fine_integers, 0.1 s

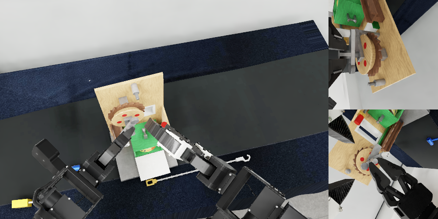R 473 -27 267, 82 50 -26, -2 49 87, 84. L 476 40 236, 67 -64 -37, 2 -48 88, 16. Camera 151 24 1007, 43 -10 -90, -22 -97 0
47315,-2722,26730,5677,19186,11361,8360,47616,4009,23636,19668,4716,7424,1569

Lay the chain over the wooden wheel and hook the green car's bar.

47315,-2722,26730,5689,19197,11349,8360,48009,4095,23731,19621,4732,7472,0
